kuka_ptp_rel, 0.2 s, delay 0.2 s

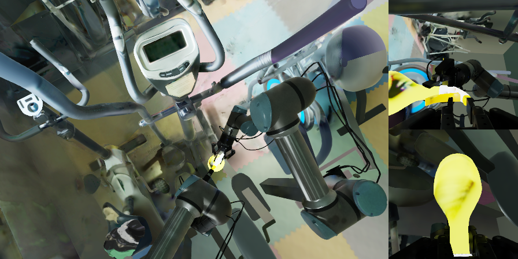R joints 88 -15 102 -130 -47 -148, 366 -85 671, -52 69 -50, -80 -59 0, 31. L joints 27 23 89 -292 -93 -273, 336 -15 736, 40 -92 1, 4 2 100, 25. Camera 359 74 2074, 16 -10 -98, -52 -85 0

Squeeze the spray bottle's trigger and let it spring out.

R: GRIP(0.3)
L: PTP_REL {A1 -0.15, A2 -0.32, A3 -1.04, A4 1.34, A5 0.15, A6 0.00}
L: GRIP(24.0)
